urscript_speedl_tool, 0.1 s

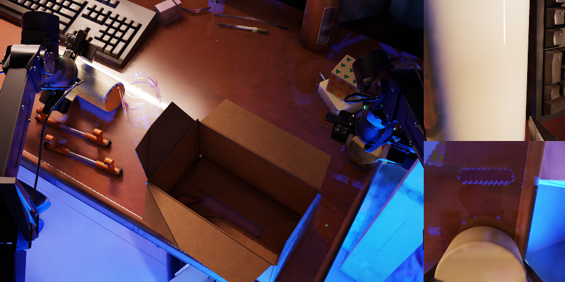R 272 852 491, 9 99 15, 90 -1 -44, 60. L -279 837 657, 12 84 53, 46 -52 72, 74. Camera 874, -1 86 52, 100 2 0

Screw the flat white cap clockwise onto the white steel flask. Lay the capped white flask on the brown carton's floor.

speedl(in_tool([0.000, 0.000, 0.000, 0.00, 0.00, 0.00]), a=5) # right
rq_move(197) # right
speedl(in_tool([-0.003, -0.006, -0.001, 0.00, 0.00, 0.00]), a=5) # left
rq_move(54) # left
